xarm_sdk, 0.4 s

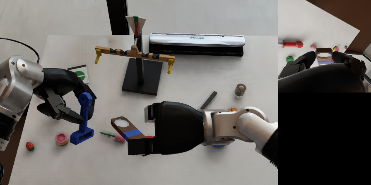R 211 -19 144, 10 55 -83, -41 78 47, 34, tips -14 57 126, -14 98 124, -48 37 56. L 267 102 141, -76 -61 -22, 59 -51 -63, 14, tips 20 75 120, 24 96 125, 51 43 48. Camera -3 -26 708, 50 2 -87, -2 -100 -4
right.set_servo_cartesian([211.3, -18.5, 143.7, 150.3, 17.9, -162.4])
right.set_gripper_position(303)
right.move_thumb(-13.8, 56.5, 126.1)
right.move_index(-14.4, 98.3, 123.5)
right.move_middle(-48.0, 36.6, 56.1)
left.set_servo_cartesian([267.0, 102.2, 141.1, -108.9, 48.3, 114.3])
left.set_gripper_position(123)
left.move_thumb(20.0, 75.2, 119.9)
left.move_index(23.6, 95.7, 124.9)
left.move_middle(50.8, 42.5, 47.6)

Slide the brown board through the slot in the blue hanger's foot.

right.set_servo_cartesian([200.8, -3.0, 149.5, 143.0, 17.3, -152.2])
right.set_gripper_position(167)
right.move_index(-14.4, 98.5, 123.6)
left.set_servo_cartesian([266.7, 102.0, 140.8, -108.8, 48.3, 114.4])
left.set_gripper_position(0)
left.move_index(23.7, 95.9, 125.0)
